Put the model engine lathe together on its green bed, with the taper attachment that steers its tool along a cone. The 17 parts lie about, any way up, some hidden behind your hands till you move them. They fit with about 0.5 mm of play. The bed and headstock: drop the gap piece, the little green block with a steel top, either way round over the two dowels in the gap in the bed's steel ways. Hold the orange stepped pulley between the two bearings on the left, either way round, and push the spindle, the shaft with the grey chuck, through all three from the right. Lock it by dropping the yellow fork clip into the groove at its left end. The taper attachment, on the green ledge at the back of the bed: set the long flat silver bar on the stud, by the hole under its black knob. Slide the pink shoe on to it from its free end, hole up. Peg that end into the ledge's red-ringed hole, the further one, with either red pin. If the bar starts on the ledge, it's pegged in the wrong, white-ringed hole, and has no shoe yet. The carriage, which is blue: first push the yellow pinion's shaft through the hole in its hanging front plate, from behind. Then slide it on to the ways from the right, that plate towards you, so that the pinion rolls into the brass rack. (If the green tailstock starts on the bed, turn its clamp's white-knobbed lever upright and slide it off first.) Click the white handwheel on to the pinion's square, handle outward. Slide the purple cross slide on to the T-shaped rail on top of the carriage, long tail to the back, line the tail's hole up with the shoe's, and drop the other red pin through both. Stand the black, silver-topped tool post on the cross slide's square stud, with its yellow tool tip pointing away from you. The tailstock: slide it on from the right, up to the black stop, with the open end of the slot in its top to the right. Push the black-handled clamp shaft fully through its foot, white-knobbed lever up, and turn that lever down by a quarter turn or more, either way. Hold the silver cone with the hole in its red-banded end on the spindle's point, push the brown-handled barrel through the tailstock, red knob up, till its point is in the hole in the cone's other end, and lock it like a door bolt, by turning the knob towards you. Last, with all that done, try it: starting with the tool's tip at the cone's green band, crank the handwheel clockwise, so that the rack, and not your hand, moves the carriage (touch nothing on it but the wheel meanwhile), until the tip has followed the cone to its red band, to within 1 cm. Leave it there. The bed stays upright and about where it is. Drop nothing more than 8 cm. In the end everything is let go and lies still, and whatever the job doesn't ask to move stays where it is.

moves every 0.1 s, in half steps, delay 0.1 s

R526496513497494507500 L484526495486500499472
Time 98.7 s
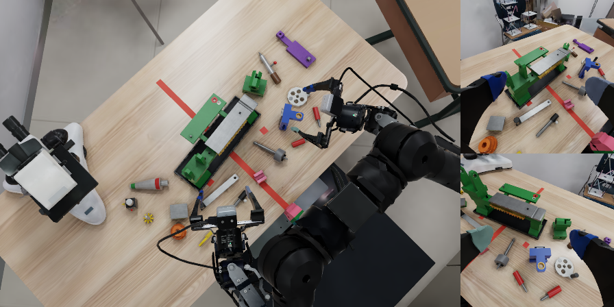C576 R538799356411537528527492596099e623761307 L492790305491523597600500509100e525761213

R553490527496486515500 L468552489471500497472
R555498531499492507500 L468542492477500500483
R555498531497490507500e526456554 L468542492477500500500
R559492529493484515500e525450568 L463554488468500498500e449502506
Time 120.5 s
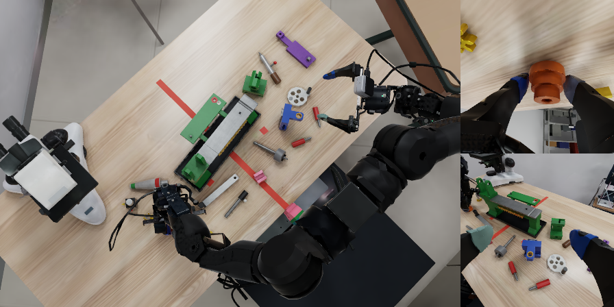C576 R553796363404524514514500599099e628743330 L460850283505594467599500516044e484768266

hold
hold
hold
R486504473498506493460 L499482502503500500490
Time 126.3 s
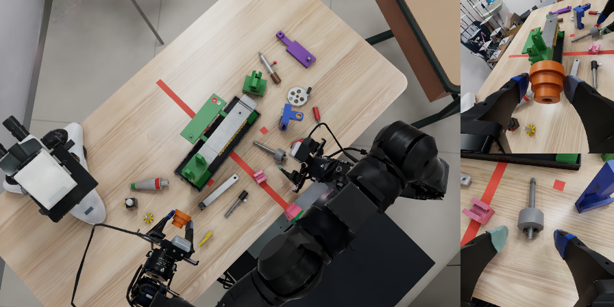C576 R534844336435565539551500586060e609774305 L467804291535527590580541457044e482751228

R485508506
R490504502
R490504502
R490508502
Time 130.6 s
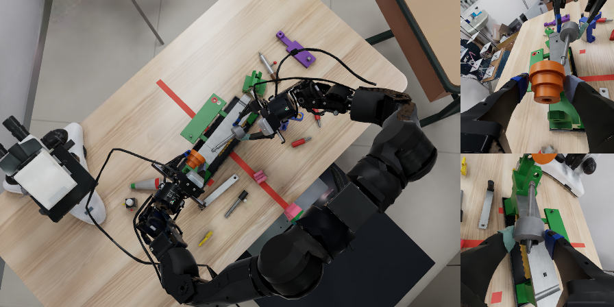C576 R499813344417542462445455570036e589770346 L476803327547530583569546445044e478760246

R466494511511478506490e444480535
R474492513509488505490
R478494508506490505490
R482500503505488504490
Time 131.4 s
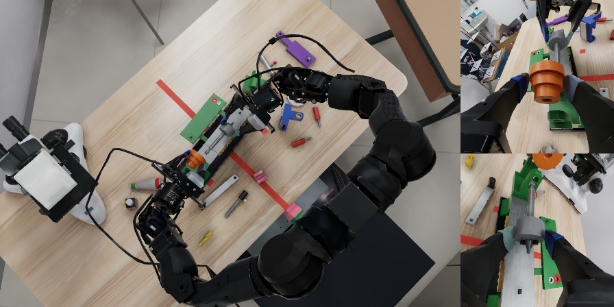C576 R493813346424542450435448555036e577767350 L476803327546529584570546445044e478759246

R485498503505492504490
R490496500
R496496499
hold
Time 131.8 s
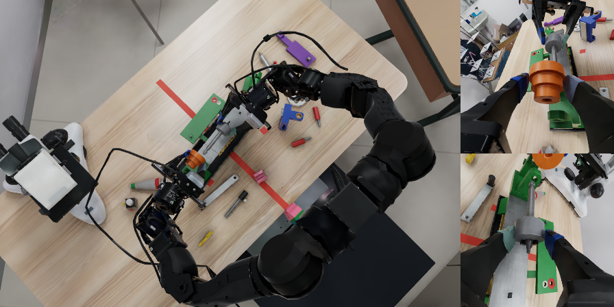C576 R491814347426542448433446551036e572766351 L476803327546529584570546445044e478759246

hold
hold
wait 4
L498502499
L497504497
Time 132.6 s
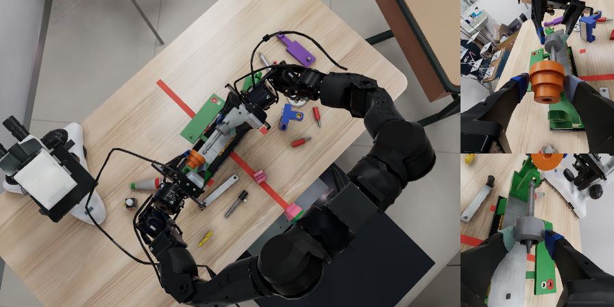C576 R490813347426542448434445551036e572766351 L476803327546530584570546445044e478759246

L498506496
hold
hold
hold
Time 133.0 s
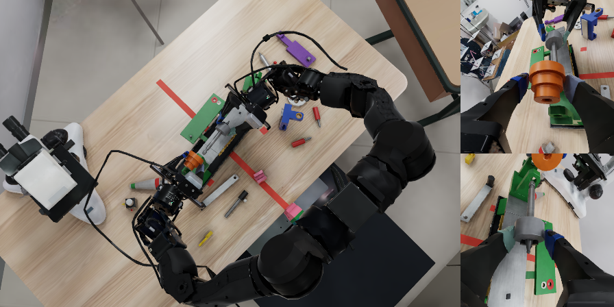C576 R490813347426542448434445551036e572766351 L475804327546530584570547446044e478759246

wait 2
L502502501
hold
L502500501
hold
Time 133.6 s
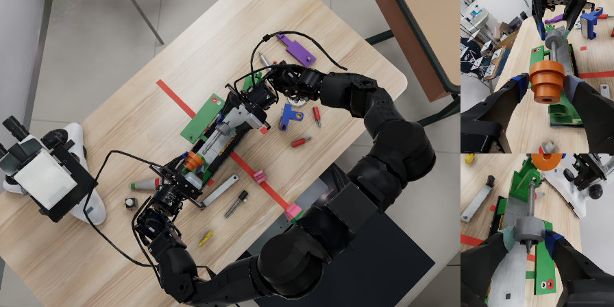C576 R490813347426542448434445551036e572766351 L475804327545530584570547446044e478759246

L502502501
L502504501
L502504501
L503506500
L503506500
L503506500
L501508498
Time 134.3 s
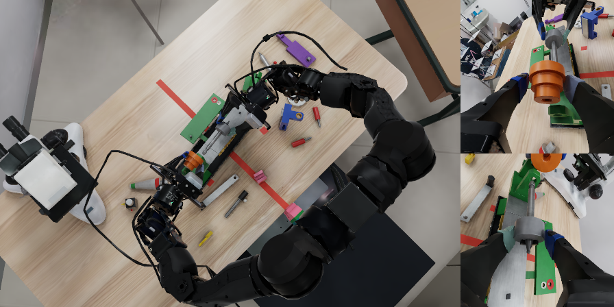C576 R490813347426542448434445551036e572766351 L475805327545530584570547446044e478760247

L501510498
L500518500
L502522501
L503524500
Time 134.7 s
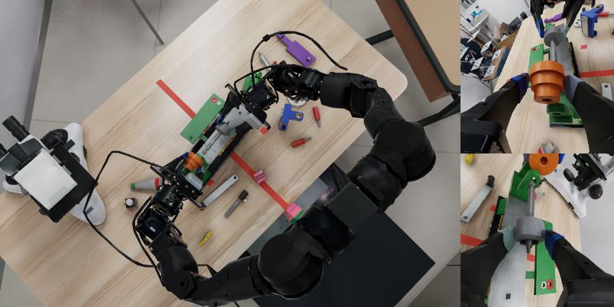C576 R490813347426542448434445551036e572766351 L475807327546529584570547446044e478761248

L501524498
L500520497
L500518497
L500518497
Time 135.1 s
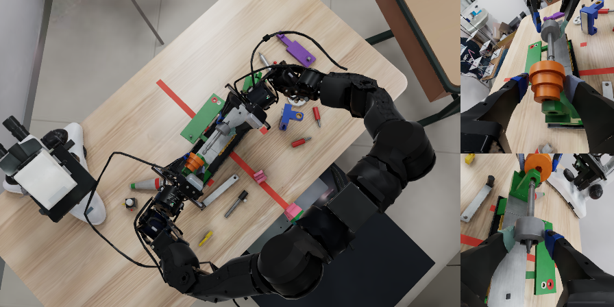C576 R490813347426542448434445551036e572766351 L475810327546529584569547446044e479762251

L500520497
L501516498
L500510497
L500504497
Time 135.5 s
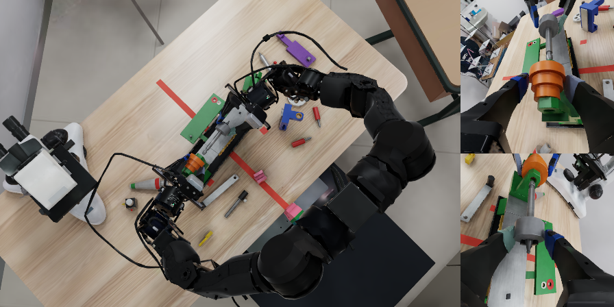C576 R490813347426542448434445551036e572766351 L475812327546529584570547446044e479763252

L500504497
hold
hold
L501504498
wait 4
L500498500
L500498503501500498490
L500496503
hold
hold
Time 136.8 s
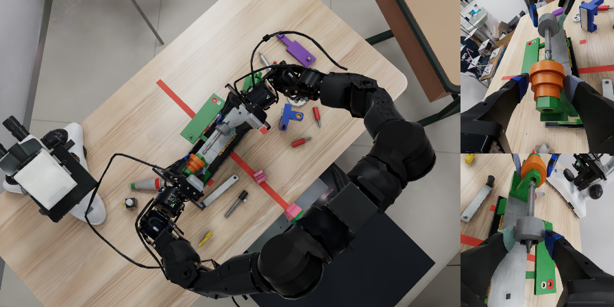C576 R490813347426542448434445551036e572766351 L475813327546529584570547446044e480764252

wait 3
R498500499
R497500497500502500490
R497500495
R498500493
R497498495
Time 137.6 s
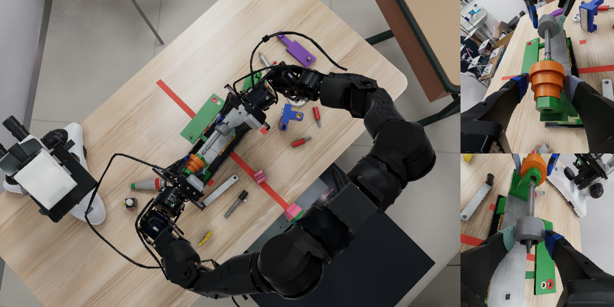C576 R490814346426543448433445551036e572766351 L475813327546529584570547446044e480764252

R497498497498502499490
R497498495
R495496493
R493496492
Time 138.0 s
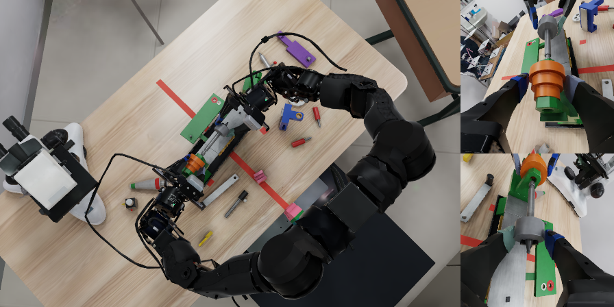C576 R490814346426543449433446551036e572766351 L475813327546529584570547446044e480764252

R493496492
R493496489
R493496489
R491496485e496494505
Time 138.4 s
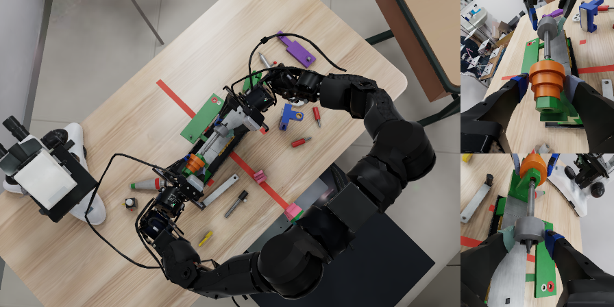C576 R489814346426544450433446551036e572766351 L475813327546529584570547446044e480764252

R491496482e496494505
R491494480
R489492478
R489492476496496505490
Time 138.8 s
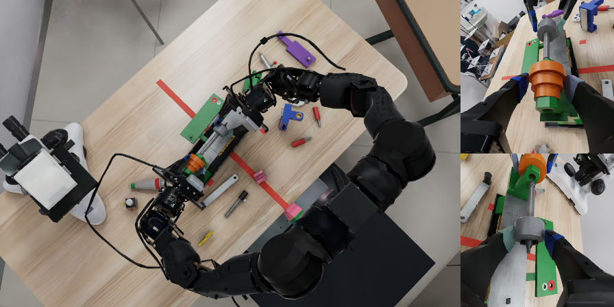C576 R489814346425545451434446552036e572766351 L475813327546529584570547446044e480764252

R487492474496496505490
R484492472496496505490
R484490469496496505490
R482488468495496503490
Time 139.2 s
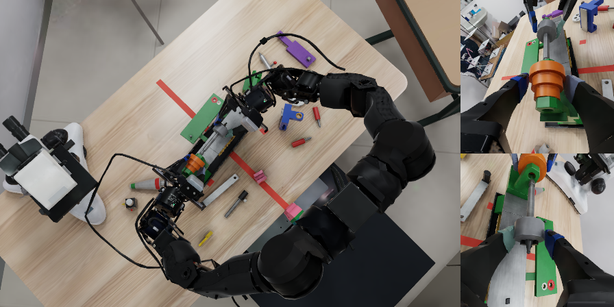C576 R489815347425546452434446552036e572766351 L475813327546529584570547446044e480764252

R482486465493494505490
R483484463492494507490
R483484463492494507490
R485482465492494507490
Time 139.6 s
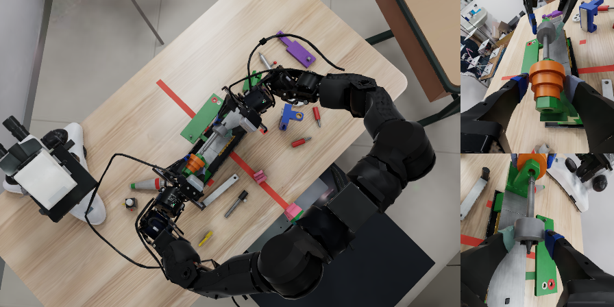C576 R488816347425547453434446552036e572766351 L475813327546529584570547446044e480764252

R485482465492492507490
R486482463491492508490
R486482463491492508490
R486482463491492508490
R486482463491492508490
R486480463491492508490
R486480463491492508490
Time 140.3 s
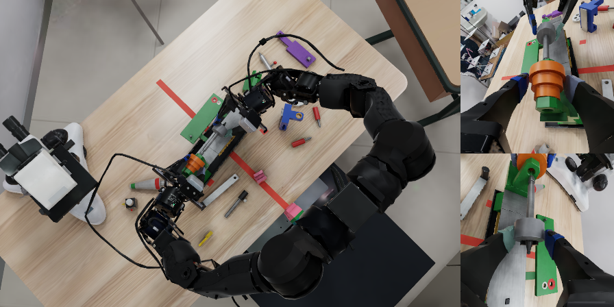C576 R488816347425547454434446552036e572766351 L475813327546529584570547446044e480764252

R486480463491492508490
R486480463491492508490
R486480463491492508490
R500500500500500500490
hold
R498498496
R499500494
R504494495500500500490
R508490496501502498490
R511486496501502498490
R511486496
R507490501501502498490
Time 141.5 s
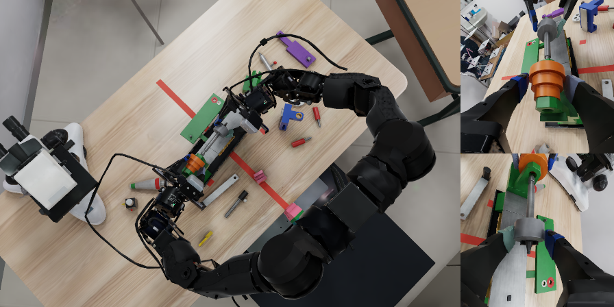C576 R489814346425549455433446551036e575766352 L475813327546529584570547446044e480764252

R506494502
R503496500
Re502492507
Re501492506
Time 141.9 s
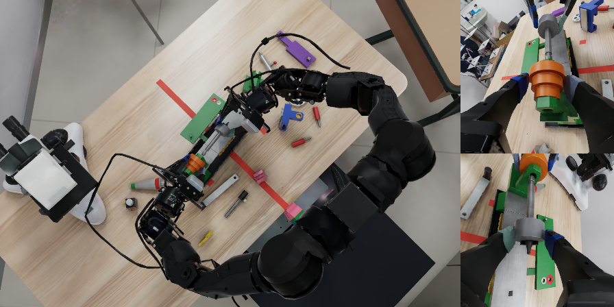C576 R490813346425549455434446552036e576765352 L475813327546529584570547446044e480764252

hold
hold
hold
hold
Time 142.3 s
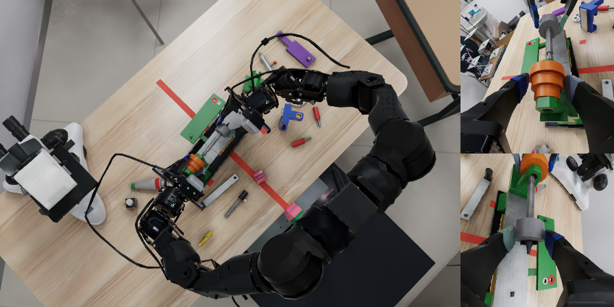C576 R490813346425550455433446552036e576765353 L475813327546529584570547446044e480764252

hold
hold
hold
hold
R497498500
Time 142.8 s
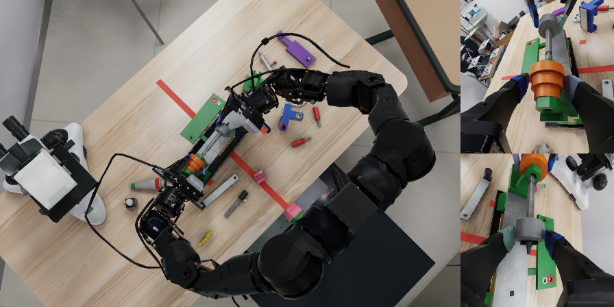C576 R490813346425549456434446552036e576764353 L475813327546529584570547446044e480764252

R496498499
R496500499
R497500500
hold
R495502496
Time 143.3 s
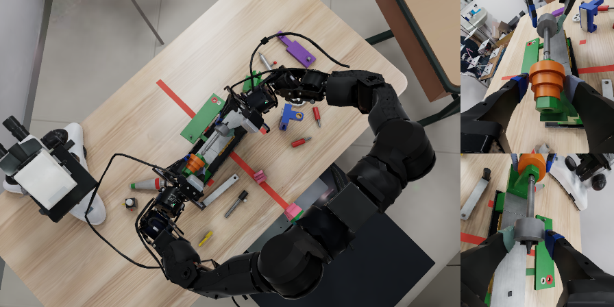C576 R490813346425549456434446552036e576764353 L475813327546529584570547446044e480764252

R495502493
R495502493
R496502492
R496502492
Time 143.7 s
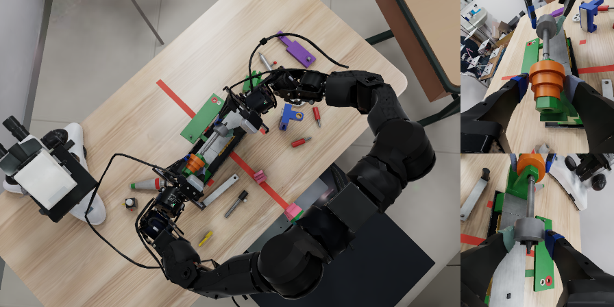C576 R489813346425550456434446552036e575765353 L475813327546529584570547446044e480764252

R496502489
R494500488
R493500487
R493500487
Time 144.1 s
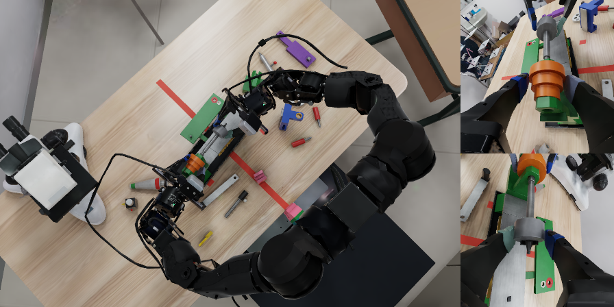C576 R488813345426550456433446552036e575765352 L475813327546529584570547446044e480764252

R493498489
R493498489
R493500489
R493498489
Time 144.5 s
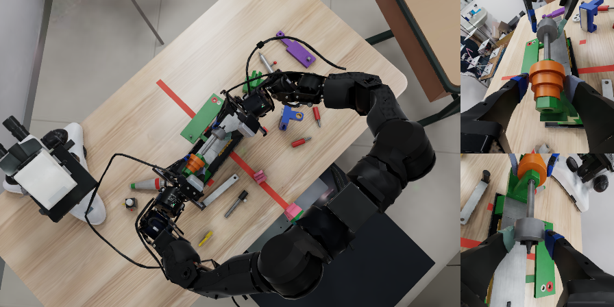C576 R487813344426550456433446551036e575765352 L475813327546529584570547446044e480764252

R495498491
R495500491
R493500489
R493500489e493496502
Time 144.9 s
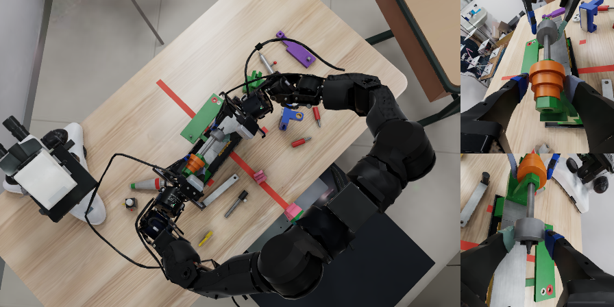C576 R487813343425550456433446551036e574765352 L475813327546530584570547445044e480764252

R493498489
R495498493
R498498496
hold
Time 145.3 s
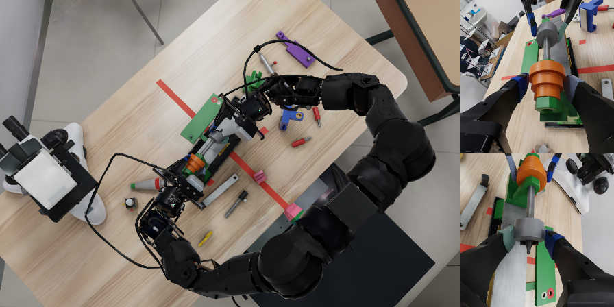C576 R486813342425550456434446552036e573765352 L475813327546529584570547445044e480764252

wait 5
R495498493499498502507
R492498491
R488498486
R487498482
R485500480
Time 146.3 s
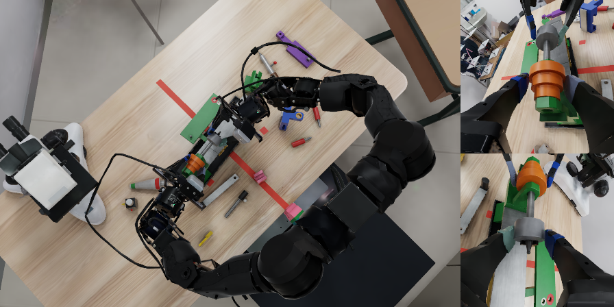C576 R484813339426550455433446551036e572766351 L475813327546529584570546445044e480764252

R485500477
R485500477
R485500477
R483498479
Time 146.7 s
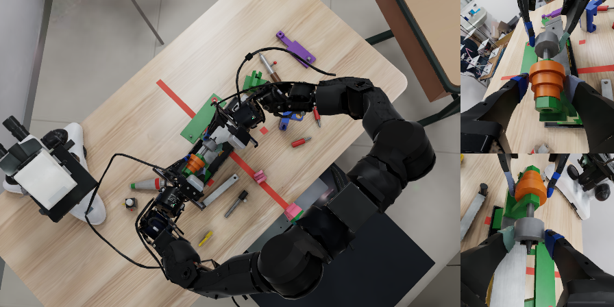C576 R481813335426550455433446551036e570766350 L475813327546530584570546445044e480764252

R487498482
R488498483
R488498486
R488498486
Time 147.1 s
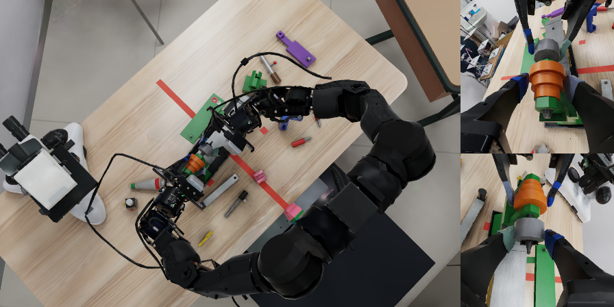C576 R479813333426550455433446551036e568767349 L475813327546529584570546445044e480764252

R490498484
R494498488
R495498493
R498498496
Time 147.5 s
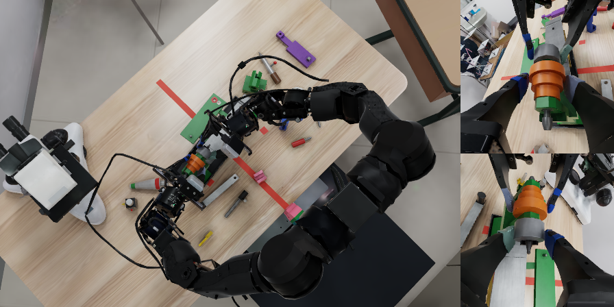C576 R478813331426550456433446551036e567768348 L475813327546529584570546445044e480764252

R498498496
R498498496
R498498496
R498498496
R498498496
R498498496
R498498496
R498498496
R498498496
R498498496
R498498496
R500498497499500502518 L500500500500500500518
R501498498500500500518 L500500500500500500518
R507506508503502497511 L500500500500500500513
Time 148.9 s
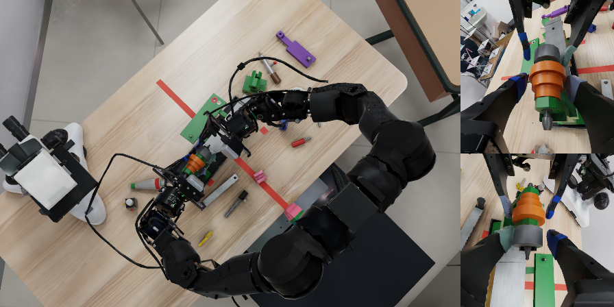C576 R476811328425546453434445552052e567768348 L475813327546529584570546445058e480764252

R509512515504502495500
R526504526502502494500 L491494482
R541494535504502495500 L480488464
R552488544503506497500 L475482454496500502490
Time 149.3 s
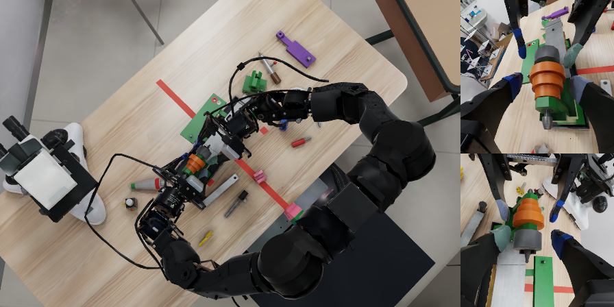C576 R479809330425546453434445552053e570767349 L474811324546528584570547446060e479762250

R559490542499508494500 L479482455492498504491
R570496544494518495500 L500478462484498507494
R577502544488526496500 L513476464474496510500
R569510535488522496500 L518474474480498509500
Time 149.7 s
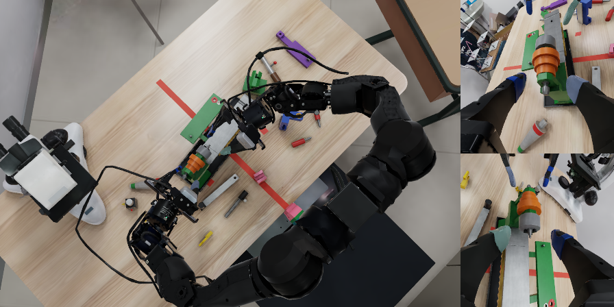C576 R489804336420541457440449562053e582765352 L471808316541541581569544443051e478756241

R571512534488522496500 L523482472480500509500
R575506537487524497500e574474500 L520494462474498510500
R568508534489520494500e563472502 L521494468478498508500
R571510534489520494500 L519500467477498510500
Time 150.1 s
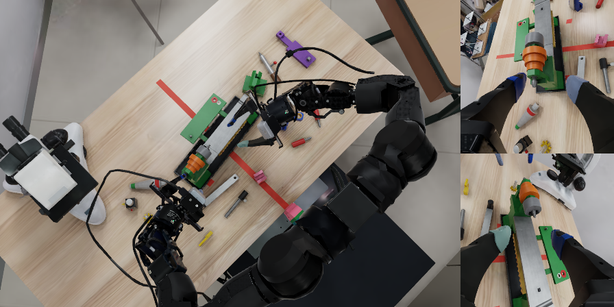C576 R501803341414536465451455575053e595763351 L473805310535556575568540438051e478748232

R575504532484524497500 L521510461474498510500
R570510531488522496500 L518510465478498508500
R569510530488520493500 L515516468477498510500
R573504530484522495500 L518522465473496512500
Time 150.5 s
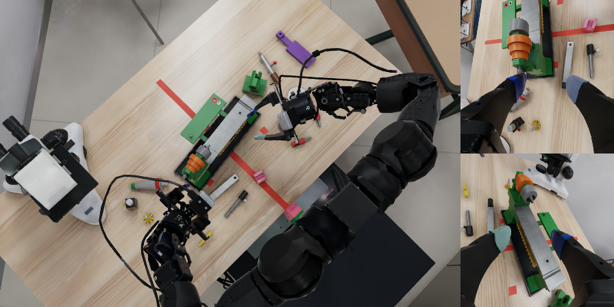C576 R511802345408530474464464586053e605757350 L476807303528570565567535434051e479743227

R569506530489520494500 L517520470478498508500
R570508528489520494500 L517524473478498508500
R574502529485522496500 L515532468471496510500
R568508527488518493500 L517528473477498507500
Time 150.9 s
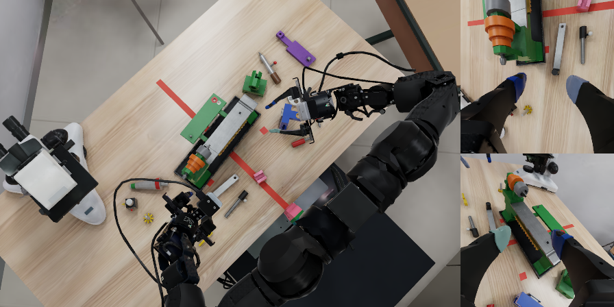C576 R521800350405526484477473593053e612751349 L477812299521581555567529432051e480741226

R570508525487518494500 L517528475478498508500
R573502528484522497500 L514536473473496512500
R568508524488518493500 L515530478478498508500
R568506521486516492500 L517530483479498507500
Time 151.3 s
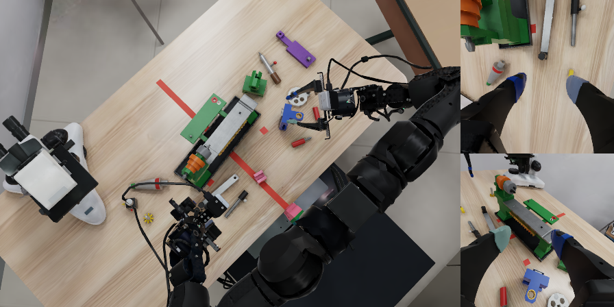C576 R534798356403522497493484598053e617743348 L479818292512591539567521429051e480743227

R574502523484520495500 L510538478473496512500
R568506521487518494500 L514532483478498508500
R569508520485516493500 L514532486478498508500
R572504525484520495500 L509536482474496510500
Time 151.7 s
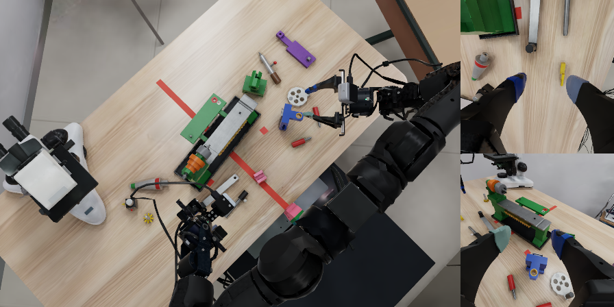C576 R545796360402519508507496600053e618736348 L479825288503597523568515428051e479748230

R568508524486516492500 L514534486479498507500
R542510511493506489500 L508536483477496510500
R520510503499500492500 L507538482476494511500
R512508502501498493500 L510536488478496508500
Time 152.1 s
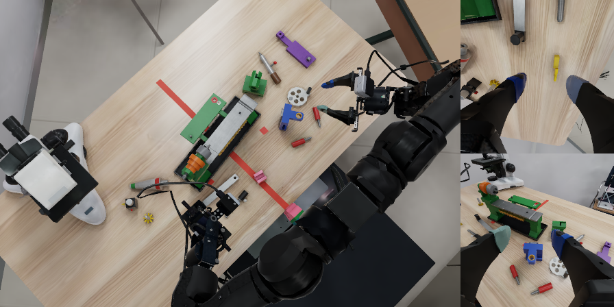C576 R552796363403521514515502599053e618733349 L481832286495600507569508428051e479754234

R509508502501498493500 L506522489486498504500
R509508502501498493500 L503518493489498504500e512526507
R509506502 L502518491489498504500e514528508
R507506501 L505518494489498504500
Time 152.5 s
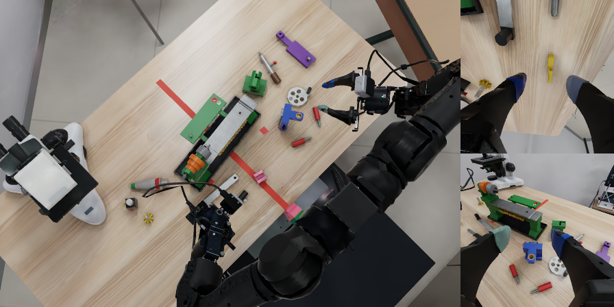C576 R553796363403521514515502599053e618732349 L482835284492600498570504429051e480758238

R504504501 L502516491489498504500
R503504500 L502516494489500504500
R502502501 L502516491489498504500
L503516493490498502500
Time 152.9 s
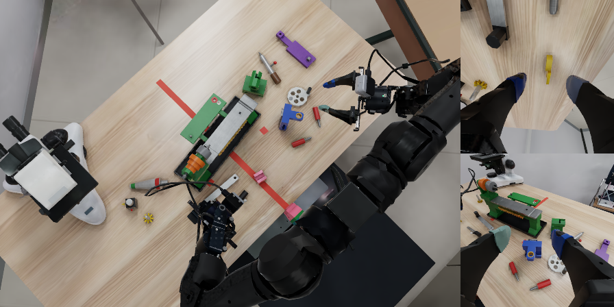C576 R553796363404523514515502599053e618732349 L482838283489599490571501429051e482762240

L501510496495500503500
L501504498
hold
hold
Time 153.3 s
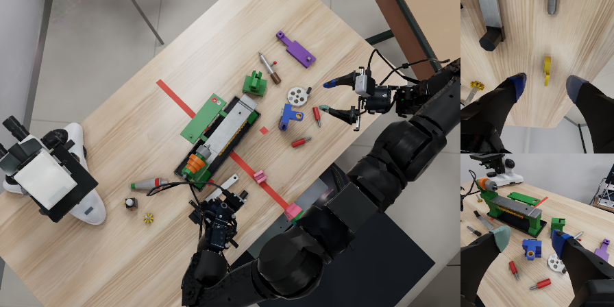C576 R553797363404523514515502599053e618732349 L482839283488599488571501430051e482764241

hold
hold
L498516496500500497468
L497528495501500498468
L496528492498500499481
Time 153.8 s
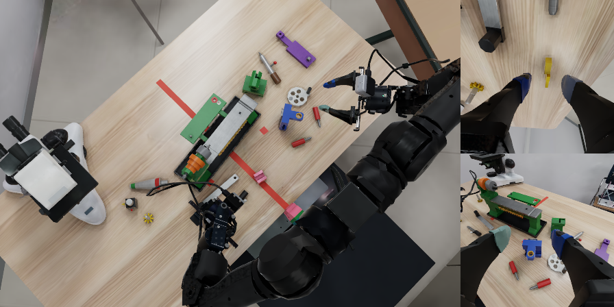C576 R554797363404523514515502599053e618732349 L481842283487599489571501430023e483764242

L501524493
L498520496
L499518494
L501510496e511510496
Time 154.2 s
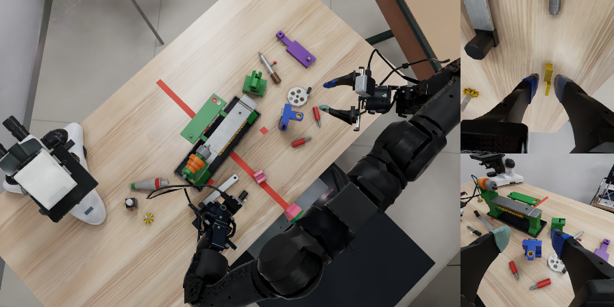C576 R554797363404523514515502599053e618732349 L481846282488599488571500430021e484765243

L501510498e511510496
L500514500
L497516497
L498514496
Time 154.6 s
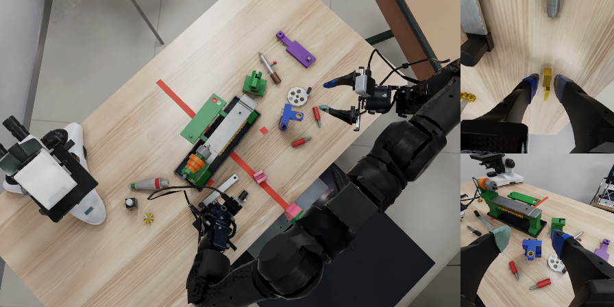C576 R554797363404523514515502599053e618732349 L481848282488599488571500430021e485767243

L500508497500500500480
L501502498500500500480
L501500498501500498492
L500500500501500498492
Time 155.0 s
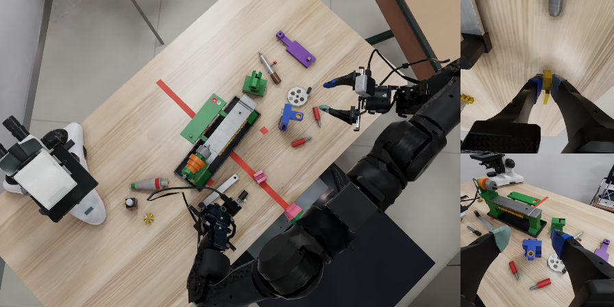C576 R554797363404523514515502599053e618732349 L481849281488599488571500430009e485767243

L502500501501500498492
hold
hold
hold
hold
